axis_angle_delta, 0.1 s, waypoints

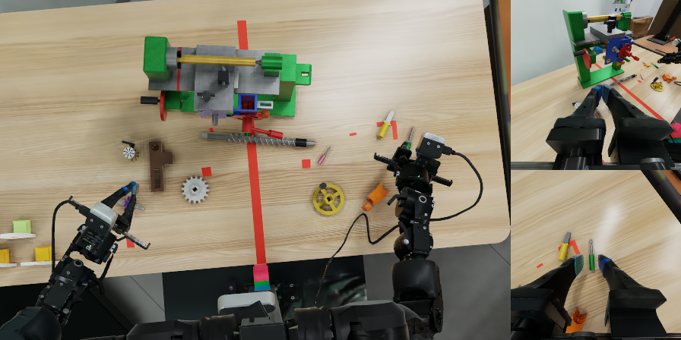R 313 -348 43, 65 -23 -72, -41 -91 -8, 23. L 268 217 227, 78 -57 -26, -59 -81 0, 0. Camera 175 0 1470, 8 -1 -100, -9 -100 0

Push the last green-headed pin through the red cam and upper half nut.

right position: 0.9 -0.3 0.7; rotation: 0.37 0.90 0.22 10.4; gripper: 1.5
left position: 0.0 0.0 0.0; rotation: -0.30 -0.49 -0.82 0.3
